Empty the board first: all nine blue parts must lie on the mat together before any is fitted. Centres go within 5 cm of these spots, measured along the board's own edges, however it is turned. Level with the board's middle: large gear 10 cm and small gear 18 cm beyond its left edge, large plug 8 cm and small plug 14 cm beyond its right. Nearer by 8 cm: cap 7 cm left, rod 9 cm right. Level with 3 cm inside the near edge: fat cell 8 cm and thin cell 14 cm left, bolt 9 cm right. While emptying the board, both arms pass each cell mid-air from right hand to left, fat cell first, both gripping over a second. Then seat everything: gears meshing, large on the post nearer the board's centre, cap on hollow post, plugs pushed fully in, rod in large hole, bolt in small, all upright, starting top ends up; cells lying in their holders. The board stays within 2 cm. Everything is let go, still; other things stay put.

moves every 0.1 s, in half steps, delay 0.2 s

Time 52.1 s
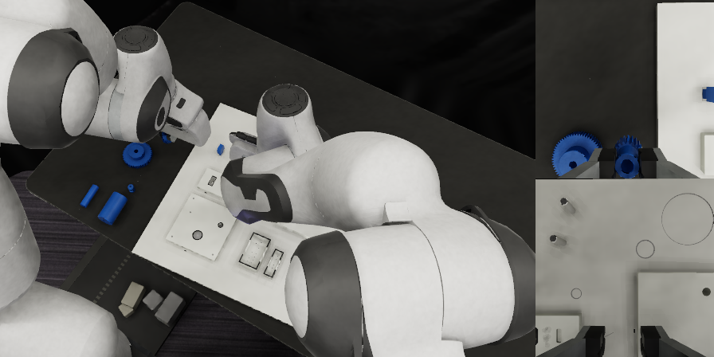C563 R498746373500600501591500459025e528622285 L439744396500600499592500460015e430604327

R399504573 L384512519
R408506565 L388526519
R437504551 L430550515
R457504537 L464562509
R484502516 L500552504
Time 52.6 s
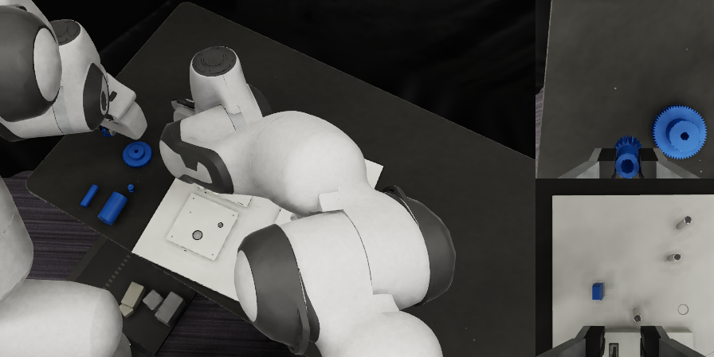C563 R473746389500600500591500459025e517635293 L410749400500600499592500460015e421607332

R497504506 L504536502
R503504501 L499514503
L500510500
L502510499
L502508499
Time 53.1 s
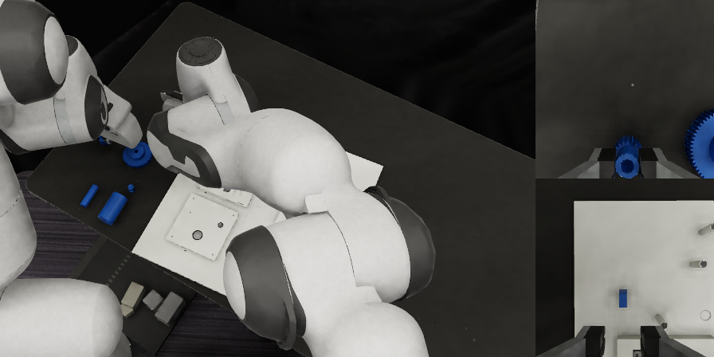C563 R471746391500600500591500459025e515639295 L410758400500600499592500460015e419613340

hold
hold
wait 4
R504512511 L501500502500500500517
R509522520498498501500 L501498502500500500517
R510536522 L500498500500500500517
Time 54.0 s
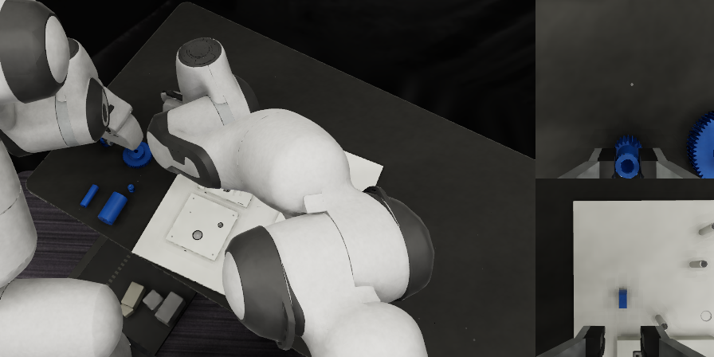C563 R472747391500600500591500459025e515641295 L410759400500600500592500460015e419613340

R506540515498496501500
R501530506 L499488498
R499522503 L500478500
R500512500 L499460498
R500508500 L499450498
